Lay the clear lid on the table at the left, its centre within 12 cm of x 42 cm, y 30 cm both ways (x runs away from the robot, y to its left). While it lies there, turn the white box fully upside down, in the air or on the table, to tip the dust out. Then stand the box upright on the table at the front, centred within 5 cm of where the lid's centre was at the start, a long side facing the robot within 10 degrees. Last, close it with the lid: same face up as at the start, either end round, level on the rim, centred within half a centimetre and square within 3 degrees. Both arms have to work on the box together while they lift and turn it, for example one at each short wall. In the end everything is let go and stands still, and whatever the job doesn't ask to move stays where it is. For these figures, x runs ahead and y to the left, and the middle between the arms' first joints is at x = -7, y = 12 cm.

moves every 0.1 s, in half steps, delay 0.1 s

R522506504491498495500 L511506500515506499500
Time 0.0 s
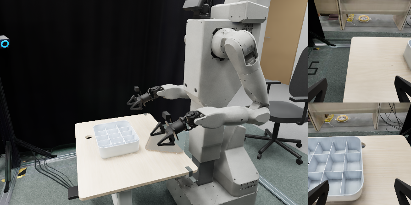C520 R456633595413537467465501594089e608622644 L499630477412535468465497594090e645622540

R547512505483496489500 L523508496530512500500
R567520510476494485492 L529508489530510498492
R578526509473494481492 L528508493529510498492
R559522509480496486500 L520504499522510499500e518496475
R559520507480496486500e545468529 L519504494522508499500e518496468
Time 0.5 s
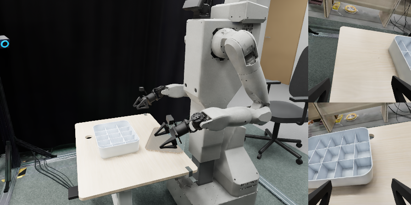C520 R468636597418539458463521591081e619616645 L503632477410541486474474593081e646622539

R567520508474494484500e547462534 L524510494524510498500
R554514509481494487500 L520508492518508498500
R557522514484496486491 L519510494522510497493
R566520507476494485491 L521510495528512500493
R554516505480494486495 L519508490520506499500
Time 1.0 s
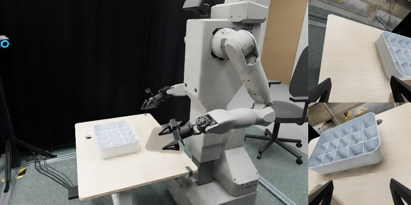C520 R482639599424538447463542583074e630608650 L507634478409542504482454587076e649621533

R558522511480496484500e536464524 L518510492520508499500e523492455
R565518509474494484500e537460526 L520506499528512500500e528488440
R553516507481494487500 L518508492517510495500
R557524514484496486491 L522512487517508495493
R567522510475494482491 L520508497528510500493e524486447
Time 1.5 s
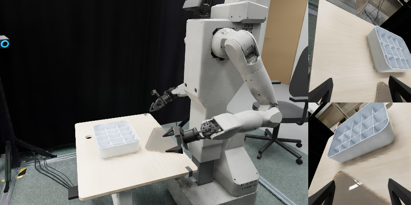C520 R496641600431535437466561571070e639600653 L511635477411541519488437577073e652620524

R552518508480496486495 L517510495522508499500e532480437
R557526512482496485500 L522512487517510495500
R567520510474494484500 L522512491525512496500
R552516508480496486500 L517510495522508497500e523478442
R557526512481496482491 L516508491520508499492e531470428
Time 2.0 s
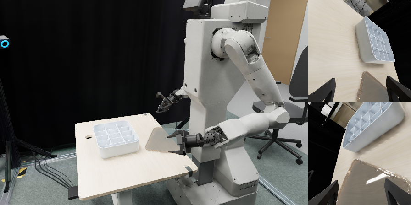C520 R509644602437528427470578555063e645593654 L516638478414535536494421560067e656617514

R565524509475494482491 L522506491524512498492
R550522508481494487500 L521512490518508496500
R553528507478498485500 L518514492520508497500e521470437
R565532503470494483500 L520506499528512500500e524460417
R544530508482500485500 L522508493520512497500e525456413
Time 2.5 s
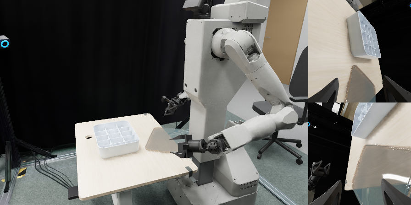C520 R522648604444519419478590537053e650589648 L519639478417525550498410543059e660613502

R541538504482498485492 L524514481518510496493
R548538503471494485492 L525510490526512499493
R542542507480496486500 L518512498522508497500e511464436
R531552503484496486500 L515512495518506496500e511454423
R523552496477494487500 L517502489520510499500e504452419
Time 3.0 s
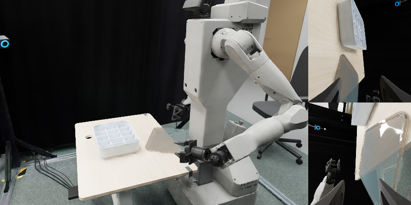C520 R534658605448512415489597520046e650589645 L524641478422513561500402522052e662606488

R524566494480494486500e466526547 L521510484518510498500
R507556498486496491500e463526548 L516510487514508497492
R499542502489496494500 L511506498513506498492e497464445
R496536501492498497500 L508502496509504499500e496456435
R494528498492498497500 L508502490504504499500e495454432
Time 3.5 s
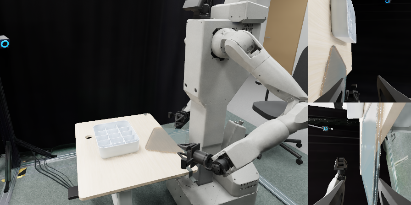C520 R538670604452505413497600507046e645594652 L528643478427503568500400505044e662599475

R498522495492498497500e477514521 L506498485503502499500
R497518497494498498500e480512525 L505502493503502499500
R497516503 L504502499504502499500e491468456
R496516505496500499500 L504504499504502499500e487458442
R498516499 L503500491500504500500e484454439
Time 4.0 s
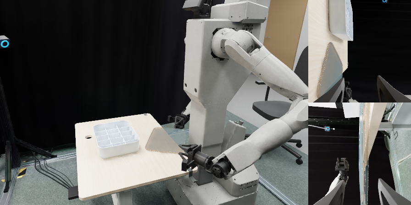C520 R538675602453502412499600502046e641597655 L530644478428500569499400499043e661592466

R498518499497500497500 L499492480499502502500
R498508499e488506515 L496494488
Re490504516 Le495488485
R499502504 Le496488488
R499502504
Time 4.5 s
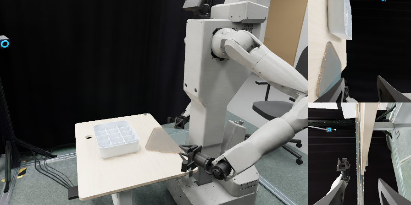C520 R537677602452500412500600500046e639599656 L530643477429499570500400498043e659587458

L498496493
hold
hold
hold
hold
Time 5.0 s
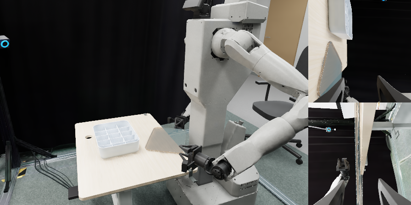C520 R537677602453500412500600500046e638599656 L530643476429499570500400499043e659586457

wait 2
R489500479
R478500460
R474498454
R480496455
R486496467e489510500
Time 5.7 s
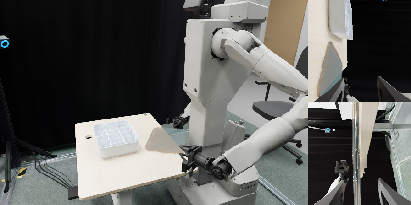C520 R534678597452501412500600501046e637601654 L530643476429499570500400499043e659586457

R490498475e488506509
R494496487499498502460
R494498500499498502460
R497498501500500500469
R500500500500500500490
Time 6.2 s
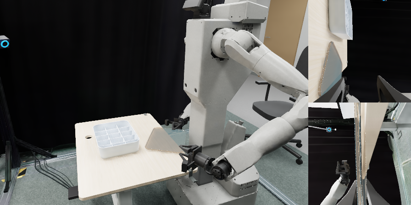C520 R532677592453499412500600499010e635603654 L530643476429499570500400499043e659586457

R503502499500500500492
R501502498502500501492
R501502498500500500492
R500500500
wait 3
R499478497500498500492
R496454494500494500492
R491418490500490500492
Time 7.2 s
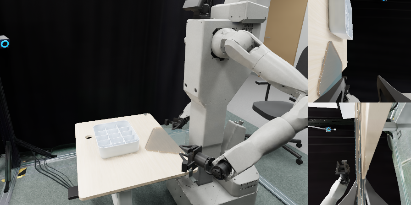C520 R531676592454501411500600500008e636602654 L530643476429499570500400499043e659586457

R493394491497486501492
R495424496497492503492e509478533
R498468499e499490525
R504498501
R500494500
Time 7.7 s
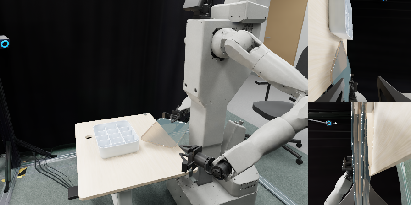C520 R529662591460502408500600502008e638598659 L530643476429499570500400499043e659586457

R501492498
R501492498
R500494500
R500496500
hold
